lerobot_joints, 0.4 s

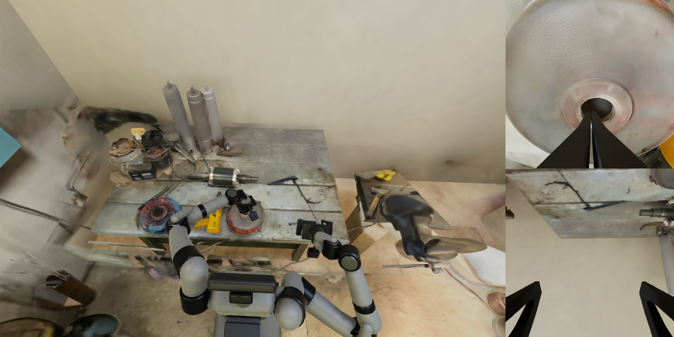R joints 52 72 127 -141 6 -67 -69, 278 -264 368, 79 -3 -62, 4 100 1, 89. L joints -56 27 -65 -88 -31 -8 -76, 466 20 80, 1 -1 -100, -51 86 -2, 1. Camera -118 -27 1218, 62 1 -79, 3 -100 1
{"right_j1.pos": 52.4, "right_j2.pos": 71.9, "right_j3.pos": 127.4, "right_j4.pos": -140.9, "right_j5.pos": 5.7, "right_j6.pos": -66.6, "right_j7.pos": -69.2, "right_grip.pos": 99, "left_j1.pos": -55.8, "left_j2.pos": 27.3, "left_j3.pos": -65.0, "left_j4.pos": -87.6, "left_j5.pos": -30.8, "left_j6.pos": -8.3, "left_j7.pos": -76.3, "left_grip.pos": 1}

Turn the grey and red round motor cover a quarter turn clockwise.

{"right_j1.pos": 52.4, "right_j2.pos": 71.9, "right_j3.pos": 127.4, "right_j4.pos": -140.9, "right_j5.pos": 5.7, "right_j6.pos": -66.6, "right_j7.pos": -69.2, "right_grip.pos": 99, "left_j1.pos": -55.4, "left_j2.pos": 28.2, "left_j3.pos": -66.2, "left_j4.pos": -92.7, "left_j5.pos": -27.2, "left_j6.pos": 12.6, "left_j7.pos": -77.8, "left_grip.pos": 2}
